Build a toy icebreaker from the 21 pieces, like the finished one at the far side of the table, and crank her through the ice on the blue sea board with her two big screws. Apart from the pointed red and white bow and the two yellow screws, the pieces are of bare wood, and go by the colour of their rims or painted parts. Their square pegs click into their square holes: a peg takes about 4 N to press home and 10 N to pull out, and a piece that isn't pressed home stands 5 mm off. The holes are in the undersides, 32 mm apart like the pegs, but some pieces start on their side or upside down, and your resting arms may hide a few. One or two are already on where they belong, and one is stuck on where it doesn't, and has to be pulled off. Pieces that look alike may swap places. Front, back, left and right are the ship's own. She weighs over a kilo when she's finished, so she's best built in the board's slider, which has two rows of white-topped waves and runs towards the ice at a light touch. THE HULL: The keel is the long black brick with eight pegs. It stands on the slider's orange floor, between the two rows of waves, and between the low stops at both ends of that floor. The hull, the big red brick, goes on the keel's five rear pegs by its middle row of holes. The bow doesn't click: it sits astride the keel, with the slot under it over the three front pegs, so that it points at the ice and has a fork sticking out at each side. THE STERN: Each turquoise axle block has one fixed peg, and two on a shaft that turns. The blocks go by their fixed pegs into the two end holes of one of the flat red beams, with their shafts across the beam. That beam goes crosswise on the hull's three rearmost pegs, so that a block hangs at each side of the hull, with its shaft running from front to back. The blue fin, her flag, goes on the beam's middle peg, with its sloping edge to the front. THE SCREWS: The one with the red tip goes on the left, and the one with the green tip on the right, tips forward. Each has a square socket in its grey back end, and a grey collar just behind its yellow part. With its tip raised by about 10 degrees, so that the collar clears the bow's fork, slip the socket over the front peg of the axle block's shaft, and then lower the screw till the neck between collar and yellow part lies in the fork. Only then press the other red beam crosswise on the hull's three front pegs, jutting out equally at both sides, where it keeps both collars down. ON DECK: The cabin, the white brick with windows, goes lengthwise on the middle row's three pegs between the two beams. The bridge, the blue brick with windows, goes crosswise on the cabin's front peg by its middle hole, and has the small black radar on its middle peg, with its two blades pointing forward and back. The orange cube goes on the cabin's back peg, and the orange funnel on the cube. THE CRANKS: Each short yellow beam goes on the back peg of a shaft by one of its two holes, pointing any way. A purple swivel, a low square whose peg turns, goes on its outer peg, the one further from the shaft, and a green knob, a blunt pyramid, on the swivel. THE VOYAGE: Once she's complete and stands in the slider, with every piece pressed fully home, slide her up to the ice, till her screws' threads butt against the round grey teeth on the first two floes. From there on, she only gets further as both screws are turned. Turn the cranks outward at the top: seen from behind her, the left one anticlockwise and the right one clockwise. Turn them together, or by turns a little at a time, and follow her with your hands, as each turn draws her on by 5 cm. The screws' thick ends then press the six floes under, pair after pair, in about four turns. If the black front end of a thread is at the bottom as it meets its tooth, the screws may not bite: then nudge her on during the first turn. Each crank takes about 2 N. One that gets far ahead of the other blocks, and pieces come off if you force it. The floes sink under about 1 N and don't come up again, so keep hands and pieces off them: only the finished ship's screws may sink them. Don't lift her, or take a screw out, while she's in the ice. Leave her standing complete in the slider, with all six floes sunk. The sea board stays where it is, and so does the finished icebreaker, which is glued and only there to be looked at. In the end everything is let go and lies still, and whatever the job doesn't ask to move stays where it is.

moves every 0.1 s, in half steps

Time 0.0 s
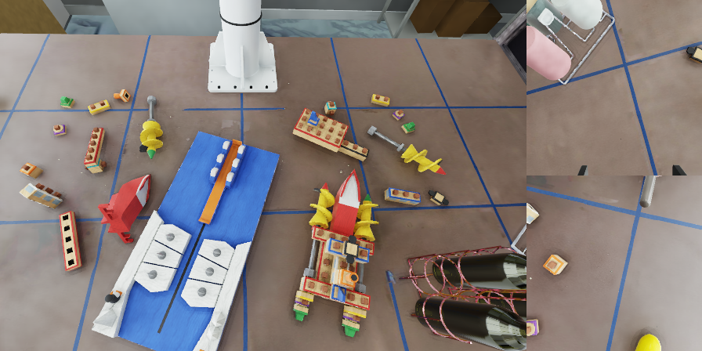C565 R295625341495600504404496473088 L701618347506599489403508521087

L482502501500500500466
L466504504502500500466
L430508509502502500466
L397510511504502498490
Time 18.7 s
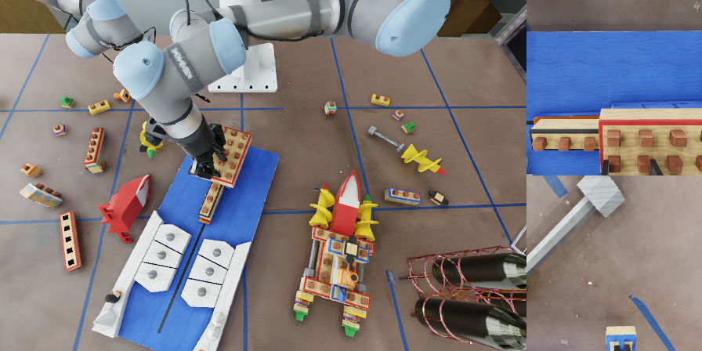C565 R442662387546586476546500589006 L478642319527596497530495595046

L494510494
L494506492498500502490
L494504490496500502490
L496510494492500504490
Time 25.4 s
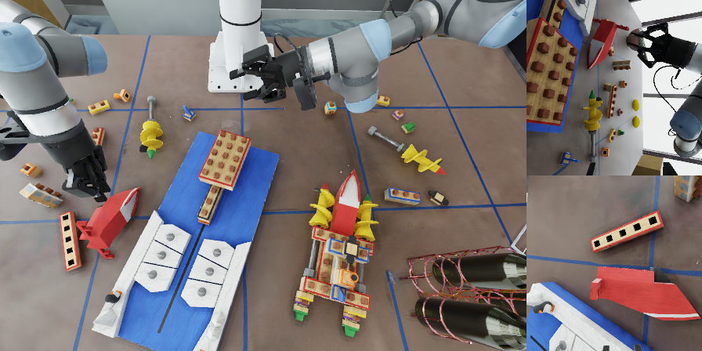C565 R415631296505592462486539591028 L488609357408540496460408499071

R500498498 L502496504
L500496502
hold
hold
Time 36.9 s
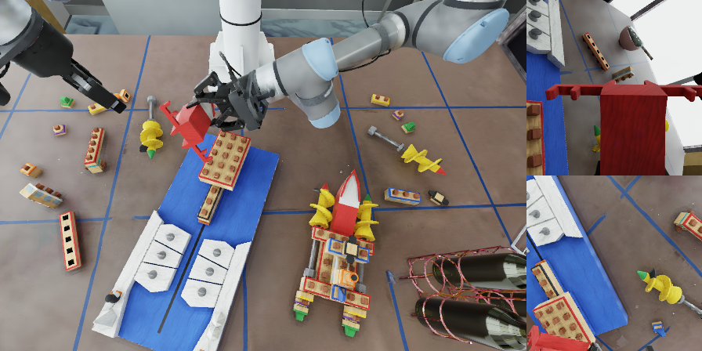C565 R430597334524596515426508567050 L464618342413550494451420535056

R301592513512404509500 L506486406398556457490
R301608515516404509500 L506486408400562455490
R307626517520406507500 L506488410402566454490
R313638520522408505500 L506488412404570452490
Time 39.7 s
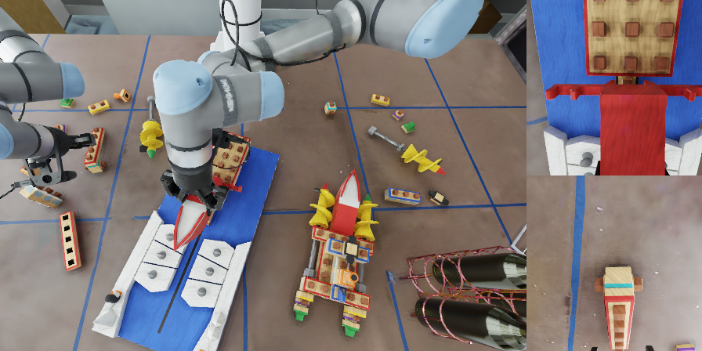C565 R376654344488586550403500476050 L468638290492596474596500471056

L498520504
L498508502
L498504502
hold
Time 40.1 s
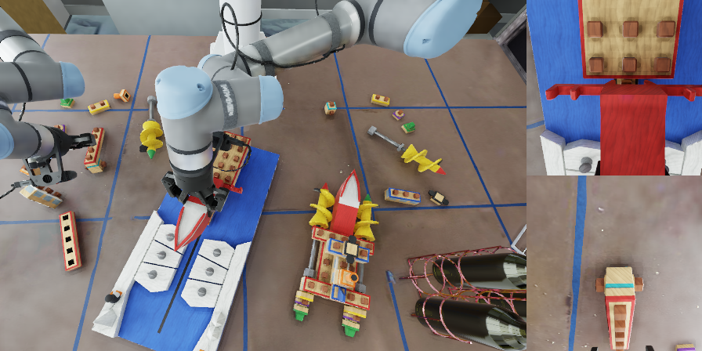C565 R376654343488586550403500476050 L468639290492596474595500470056

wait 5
L500500500
L500502500
L500510500
L500518500502498498490
L502526500
L502530500504498498490
L502528502
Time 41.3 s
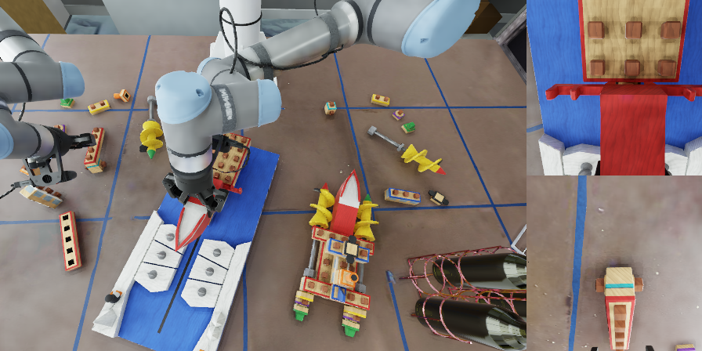C565 R376654343488586550403500476050 L468642290492596475596500471056

L502526506
L502522506
L502518506
L504516506
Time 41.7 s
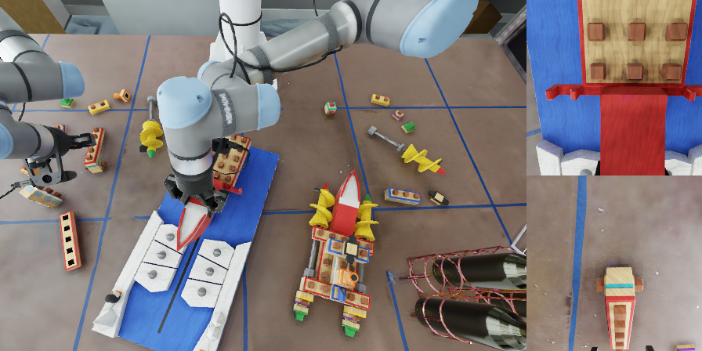C565 R376654343488586550403500476050 L467644291492597476596500471056

L504516504
L506516504498500500490
L506518504
L506520502496500500490
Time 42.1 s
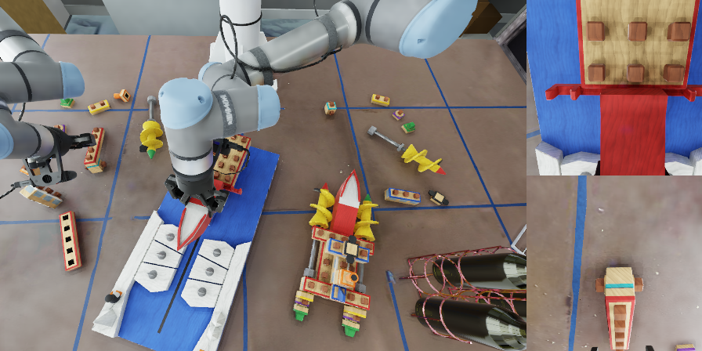C565 R376654343488586550403500476050 L467646291492597475596500471056

L506520502
L504520502
L504520500502500498490
L504516500
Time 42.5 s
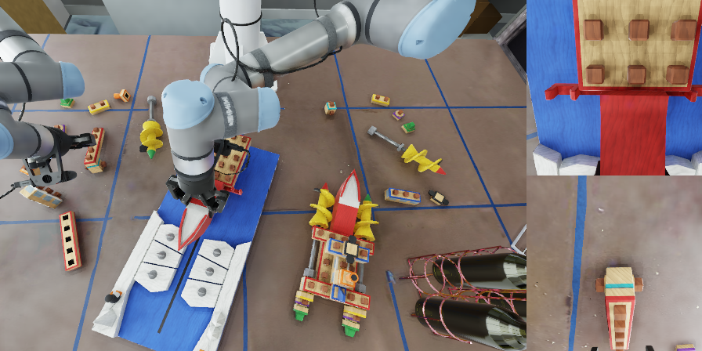C565 R376654343488586550403500476050 L468648291492596474596500471056

L504514500
L502506498
hold
hold
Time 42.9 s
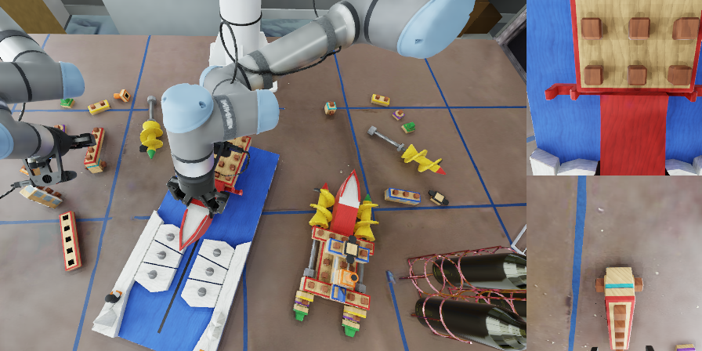C565 R376654343488586550403500476050 L467649292493597475596499470056

hold
hold
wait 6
R500514502 L502502500500498500514
R500528506 L500500500500498500511
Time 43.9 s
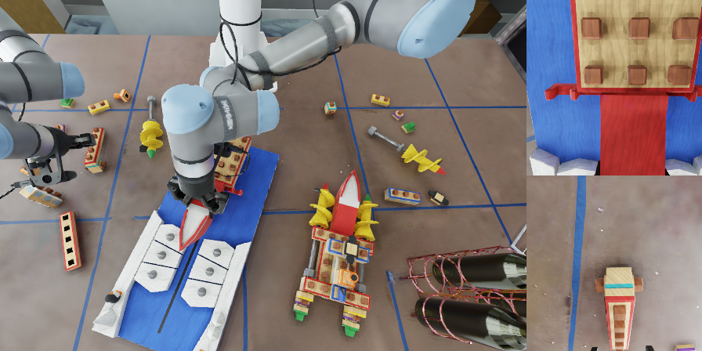C565 R376654343488586550403500476050 L468649291493597475596500470056

R500552510 L502484504500498500511
R499570514 L504468510500500500511
R497574520 L505432516500502500511
R497572524 L507402520500506500500
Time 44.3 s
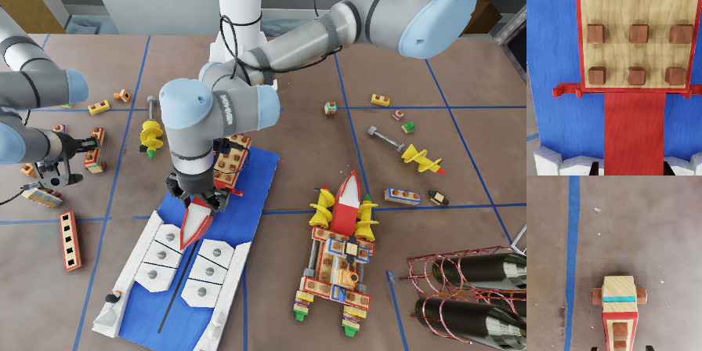C565 R375661345488586550403500476050 L468645292493597476596500471067

R497558524 L514370539502522496500
R497548522 L519344557504536494500
R497532516 L534340594506560490500
R500520510 L544344624509576488500
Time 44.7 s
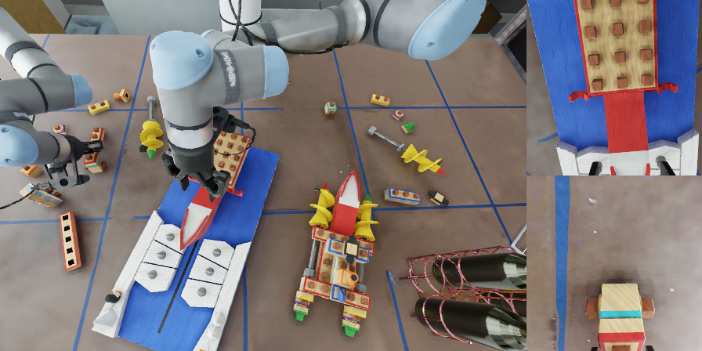C565 R375667347488586550403500476050 L469630297492597478592499461067

R500512506 L557368657509592486500
R502506504 L566390679511600488500
R502502504 L571414695508604490500
R502502502 L573432707510606492500
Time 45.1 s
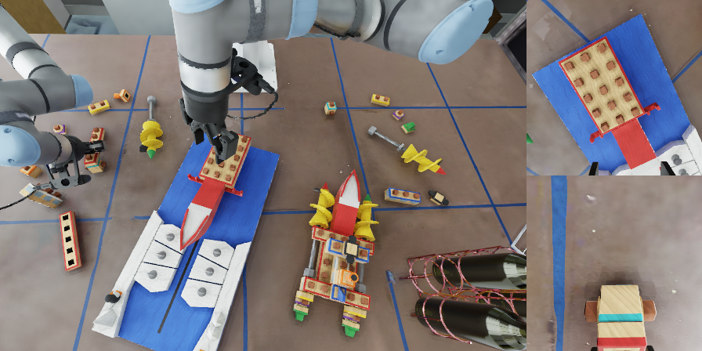C565 R375668348488586550403500476050 L477614319490598486567496425067

L575444712508602494500
L577452714508598496500
L573456701506586498500
L568456691506576498500
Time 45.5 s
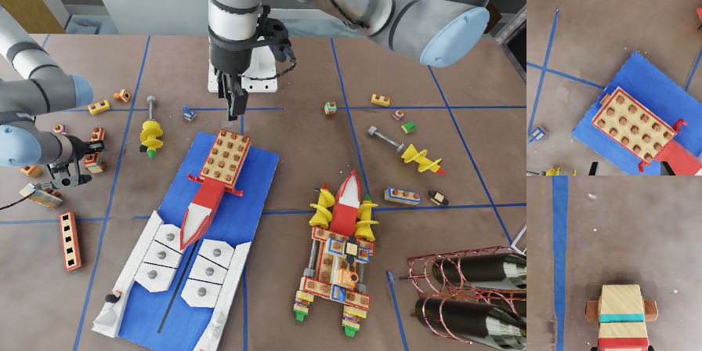C565 R375668348488586550403500476050 L485608341488599493535498406067

L559458665504560500500
L552458642504548500500
L541464612502536500500
L532468588502526500500
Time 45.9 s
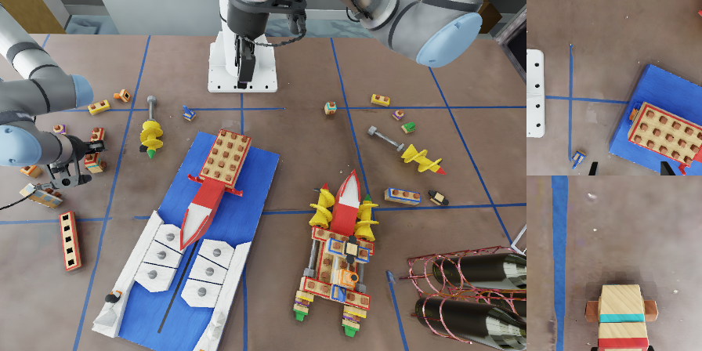C565 R375668348488586550403500476050 L492602361487599499510500400067

L521478559500516500500
L514486537500510500500
L507492520
L503496512
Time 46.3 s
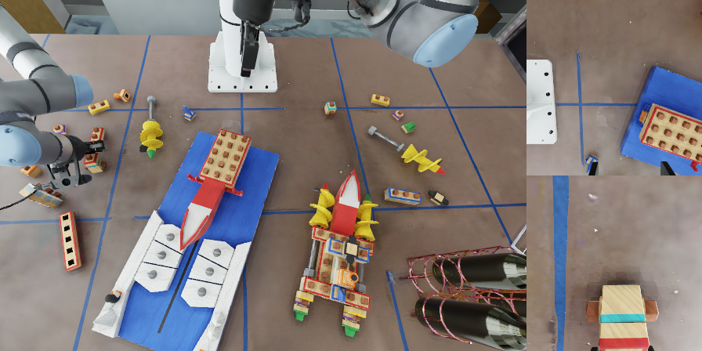C565 R375668348488586550403500476050 L494600366487599499505500400067

L502498506
L502500504
hold
hold
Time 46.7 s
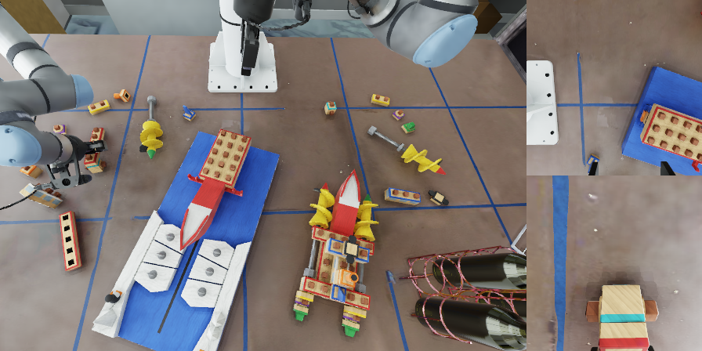C565 R375668348488586550403500476050 L494600367487599499504500400067

hold
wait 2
R500500500500500500460 L496514500500500500480
R500500500500500500460 L492528500500500500480
R500500500500500500460 L490552500500500500480
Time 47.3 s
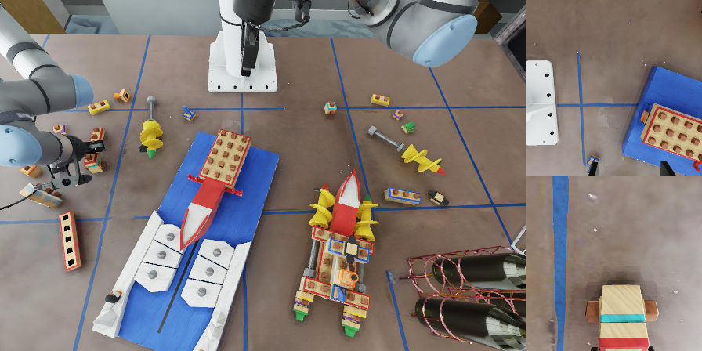C565 R375668348488586550403500476044 L494601367487599499504500400062

L490570500
R500500500500500500461 L492572500500498500491
R500500500500500500468 L492568498
R500500500500500500468 L494550498
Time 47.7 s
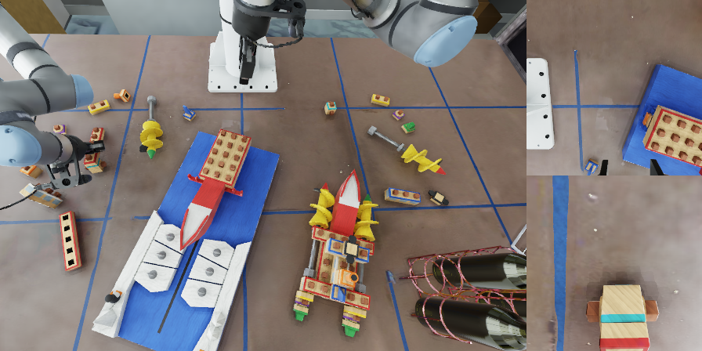C565 R375668348488586550403500476032 L493609367487599499504500400047

R500500500500500500468 L496532498
R500480500 L498518500
R500460500 L500510500
R508422500498510500490 L500506500
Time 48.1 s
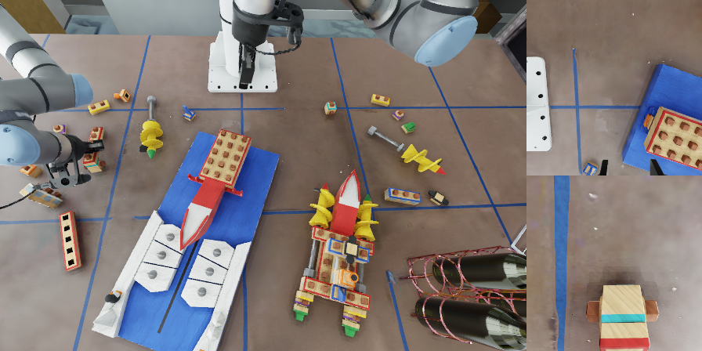C565 R375666348488586550403500476032 L493612367487599499505500400047

R516390503494520498490
R556372509488548493490
R591362516484572491490
R623380522484586489490
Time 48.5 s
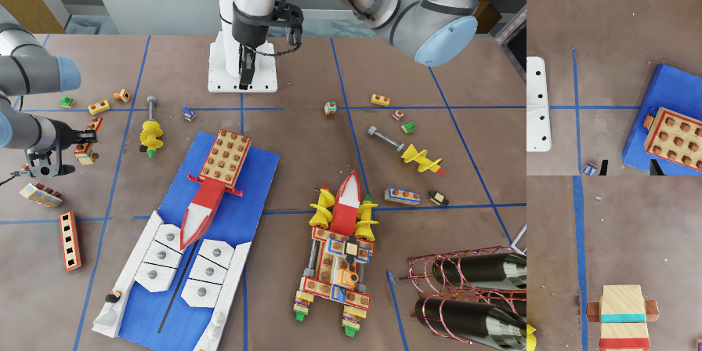C565 R379655348495587549401501488032 L493613367487599499505500400047

R645398525487592487490
R653420527493592486490
R655438527497588484490
R657452531501584484490
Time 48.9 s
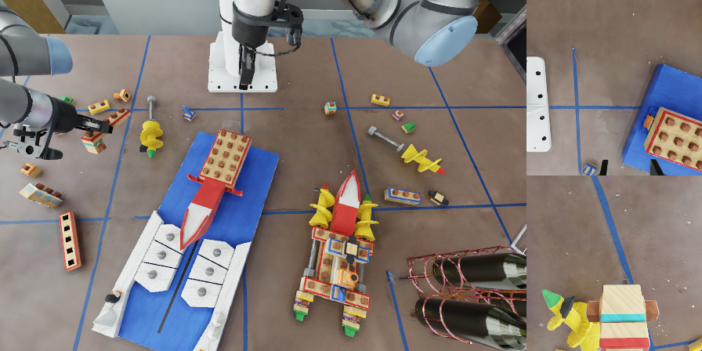C565 R398643351519590540405507531032 L493613367487599499505500400047

R655462533505580482490
R659468533507578482490
R661474533509576480490
R669478534513578479490
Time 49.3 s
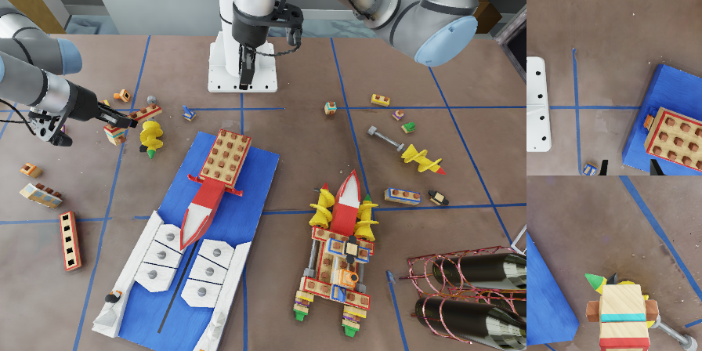C565 R417639354538587531421513560032 L493613367487599499505500400047

R679480534517580477490
R699480537521582473490
R714480540525586469490
R728478542529584467490
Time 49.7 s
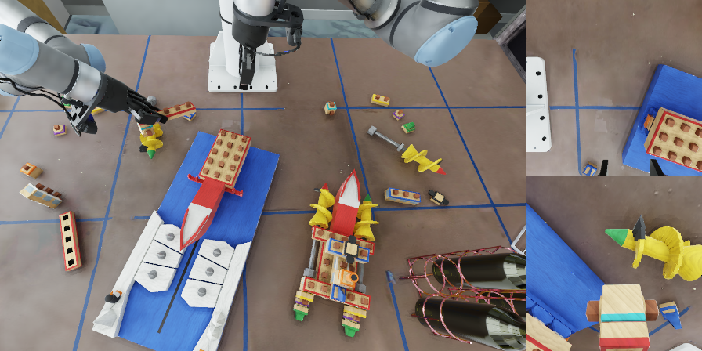C565 R440637358555581521447514584032 L493613367487599499505500400047

R736476545532582463490
R730474544532574465490
R720472542531566467490
R692470539527554471490
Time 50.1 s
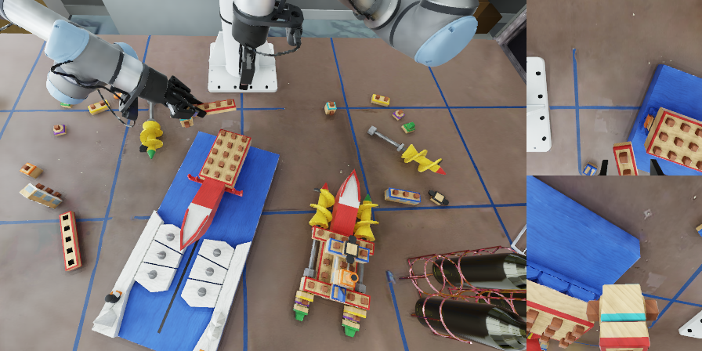C565 R468634362571570510478508597032 L493613367487599499505500400047

R671470534523542475490
R635474528517530481490
R607478523513522487490
R571484515508514492490
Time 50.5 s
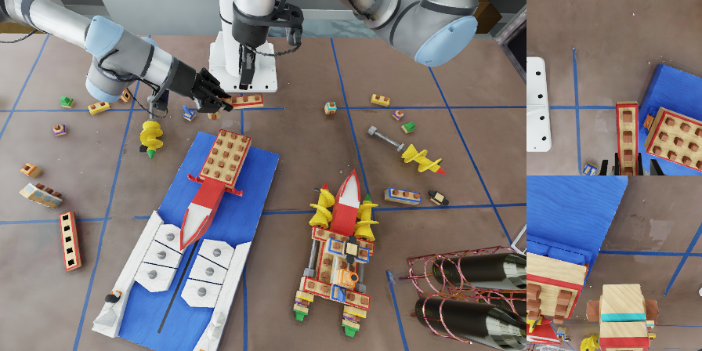C565 R485631365578563504493502600032 L493613367487599499505500400047

R544490510506508494490
R524496507
R512498505
R506500504
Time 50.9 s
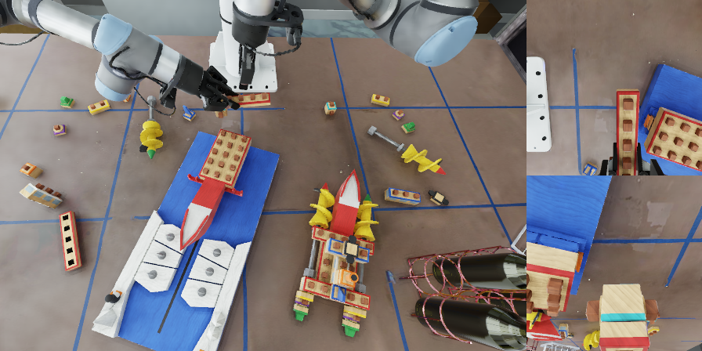C565 R489630366579561503496500600032 L493613367487599499505500400047

R504500504
hold
hold
hold
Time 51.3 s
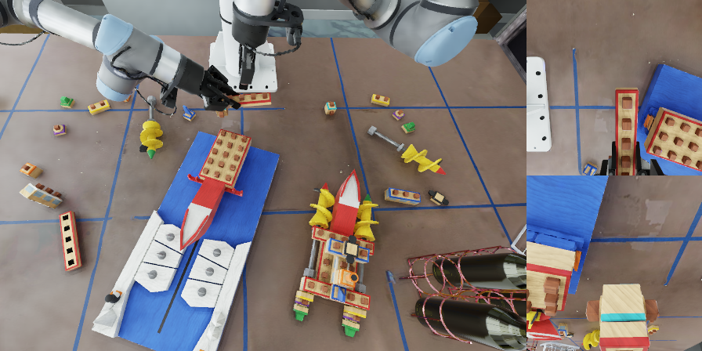C565 R489630367579561503496500600032 L493612367487599499505500400047

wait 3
L506512500
L514526501500502502500
L516550501
L518572501500502504500
L510580500
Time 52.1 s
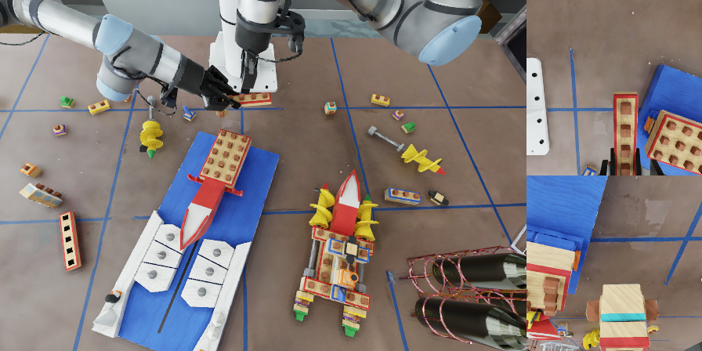C565 R489630367579561503496500600032 L494617367485599499504500400047

L506582502
L502570500
L500560502
L500542502
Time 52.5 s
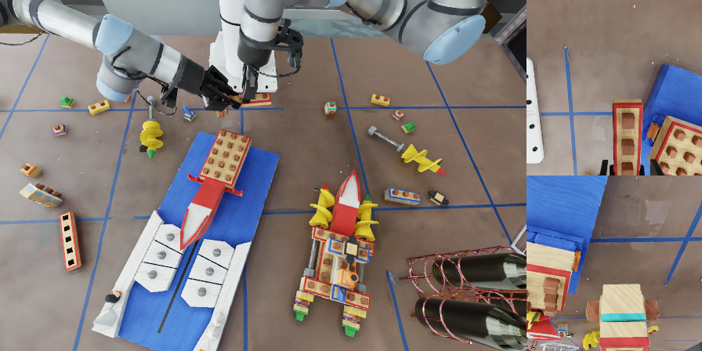C565 R489630367579561503496500600032 L494625367484599499504500400047

L500528502
L500518502
L502512502
L502508500
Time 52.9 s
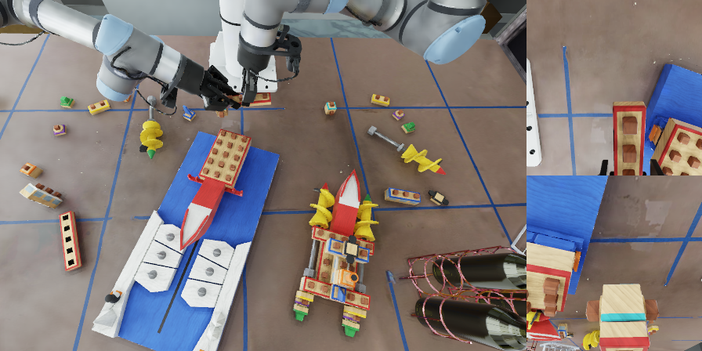C565 R489630367579561503496500600032 L494627367484599499504500400047

L502504500
hold
hold
hold
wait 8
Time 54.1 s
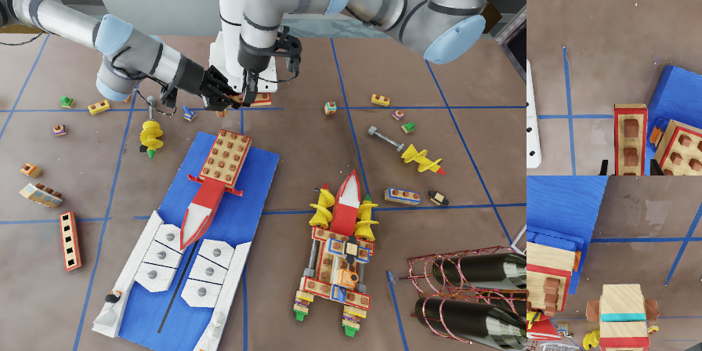C565 R489630367579561503496500600032 L494628367485599499504500400047

L500498500500500500460
L500498500500500500460
L500500500500500500460
hold
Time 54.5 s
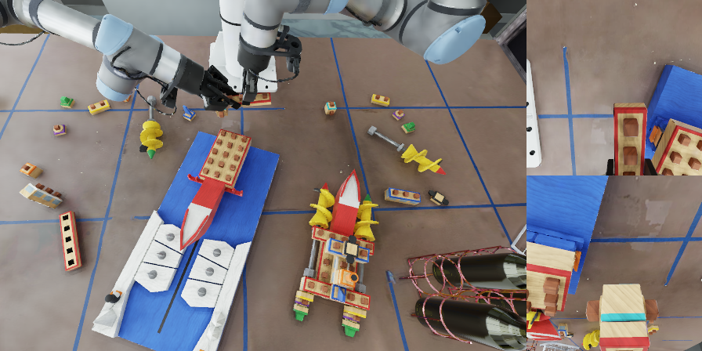C565 R489630367579561503496500600032 L494628367485599499504500400033

L500502500500500500464
L500502500500500500469
L500502500500500500469
L500502500500500500469
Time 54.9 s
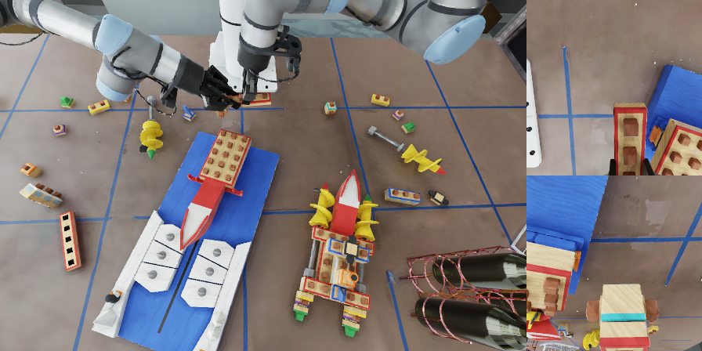C565 R489630367579561503496500600032 L494628367485599499504500400031

R500500500500500500514
R500500500500500500512
R486488499500500500512
R472478499500500500512
